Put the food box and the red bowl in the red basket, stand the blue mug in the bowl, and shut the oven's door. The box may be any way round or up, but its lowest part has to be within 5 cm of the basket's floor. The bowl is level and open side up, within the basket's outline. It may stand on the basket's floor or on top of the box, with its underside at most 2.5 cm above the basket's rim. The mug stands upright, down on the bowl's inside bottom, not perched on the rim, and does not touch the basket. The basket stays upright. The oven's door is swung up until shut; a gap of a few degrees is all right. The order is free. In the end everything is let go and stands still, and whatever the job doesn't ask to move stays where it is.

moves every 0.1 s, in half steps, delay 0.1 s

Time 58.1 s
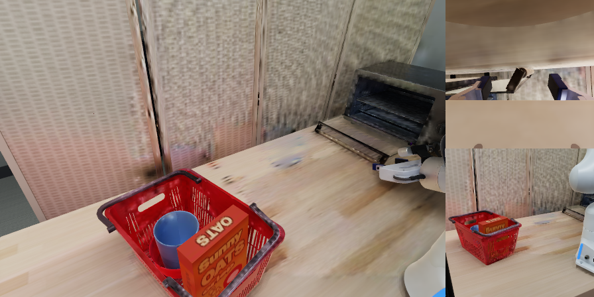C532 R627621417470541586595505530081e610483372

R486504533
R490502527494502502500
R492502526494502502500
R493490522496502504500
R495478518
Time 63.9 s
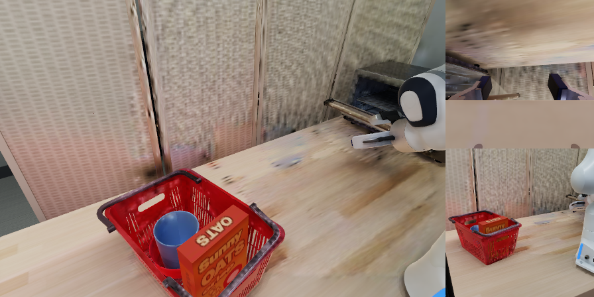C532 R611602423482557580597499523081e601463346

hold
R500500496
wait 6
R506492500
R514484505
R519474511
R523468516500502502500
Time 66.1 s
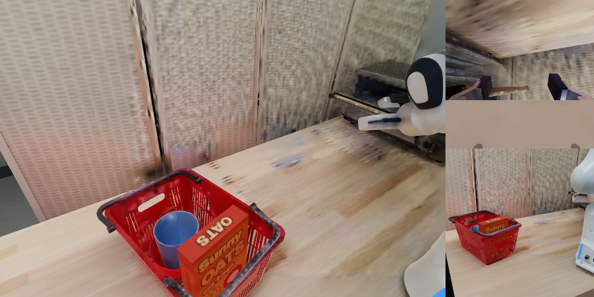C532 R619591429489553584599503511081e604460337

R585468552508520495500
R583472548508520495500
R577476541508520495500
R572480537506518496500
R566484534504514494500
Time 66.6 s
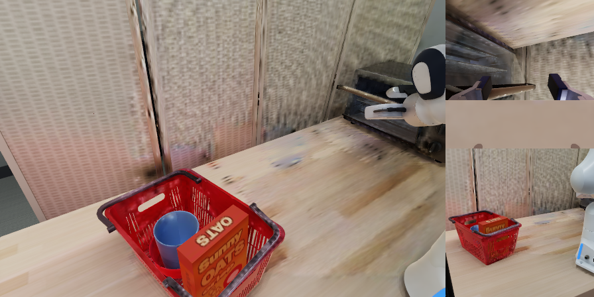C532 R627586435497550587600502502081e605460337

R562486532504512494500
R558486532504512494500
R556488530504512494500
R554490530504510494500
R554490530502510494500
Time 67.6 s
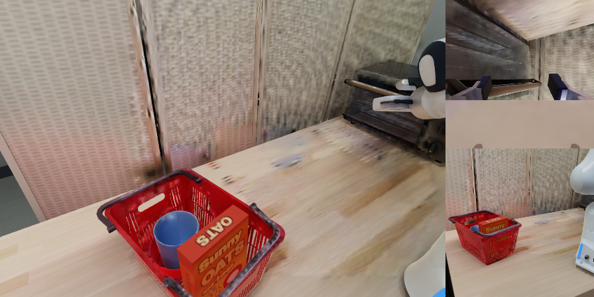C532 R635582438503548588600502495081e606460337

R546496525500504494500
R543496523500502494500
R539498521
R535498520
R535500518
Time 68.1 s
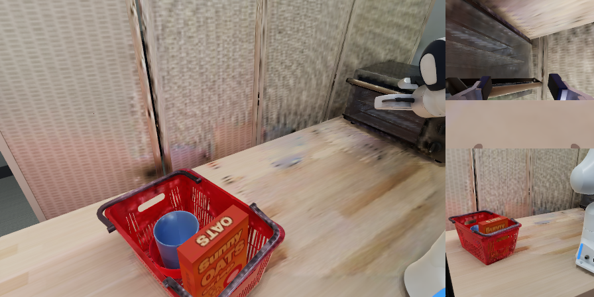C532 R636581439504547588600502494081e606460338

R533500518
R533500518
R533500518
R533500518
R533500518
R529500516
R521502511
R517496511
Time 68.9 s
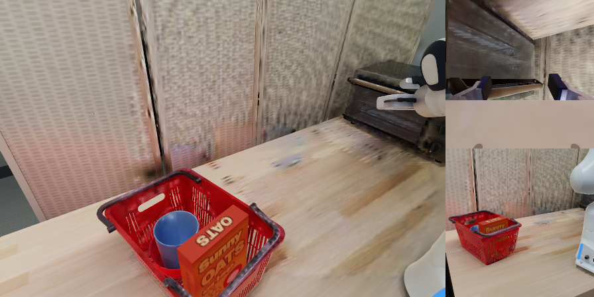C532 R639582440505548588600501494081e607461339

R517496511
R517496511
R517496511
R517496511
R517496511
R517496511
R517496511
R517496511
R517496511
R498490494502494498500
R479482479502486498500
R453474455502476498500
R428464431504470500500
R421462425504470504500
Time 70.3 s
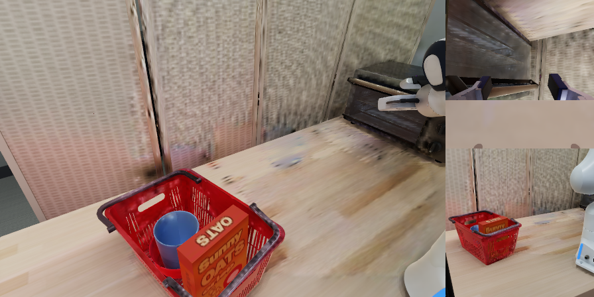C532 R637580438498549587600498503081e607460336

R419466424504474506500
R436476440504482506500
R453484457504490504500
R464494468502494504500
R470500474500494502500
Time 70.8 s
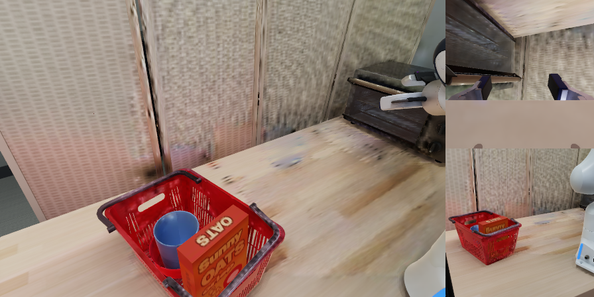C532 R630576432490547588599499512081e610457326

R471502478
R473502478
R473502478
R473502478
R473502480
R473502480
R475500482
R477500484
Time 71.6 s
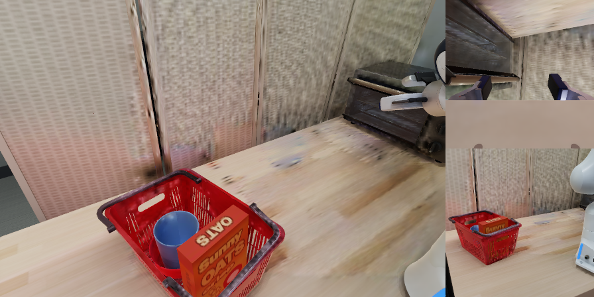C532 R629576430489547587599500513081e610457324

R477500486
R479500487
R479500489
R479500489
R479502489
R479502489
R479502489
R479502489
R479502489
R481500491
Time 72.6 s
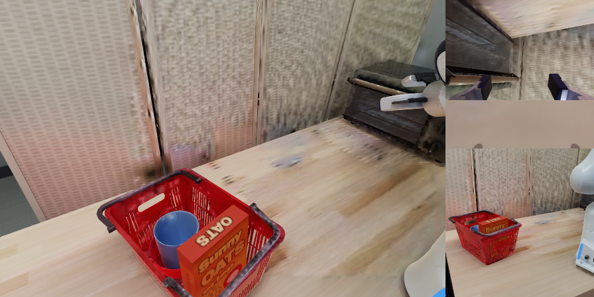C532 R628576430488547587599500513081e610457324

R486498493
R492498495
R496498498
hold
hold
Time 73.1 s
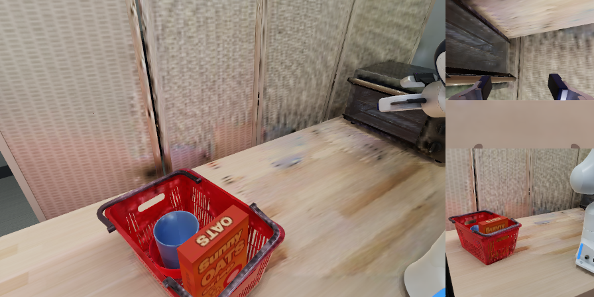C532 R627576429487547587599501514081e610457322

hold
hold
hold
hold
hold
hold
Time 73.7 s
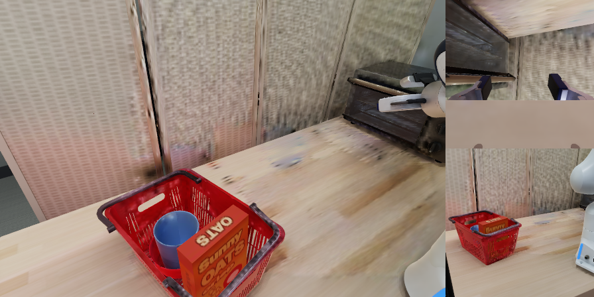C532 R627576429487547587599500515081e610457322

hold
hold
hold
hold
hold
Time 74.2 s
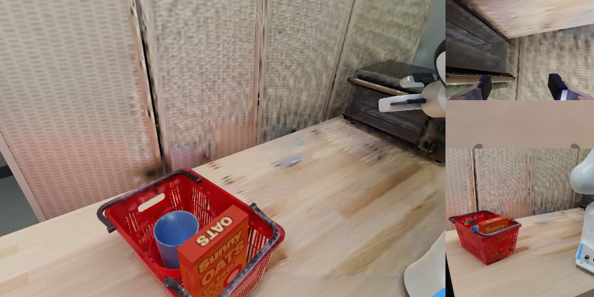C532 R627576429487547587599500515081e610457322

hold
hold
hold
hold
hold
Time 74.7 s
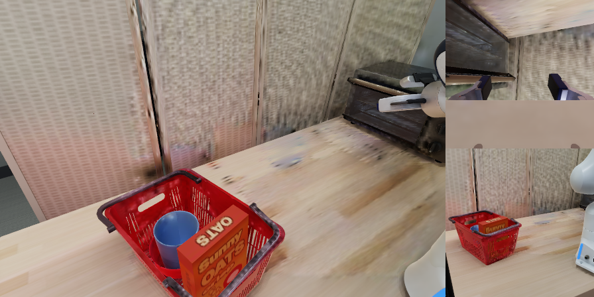C532 R627576429487547587599500515081e610457322

done
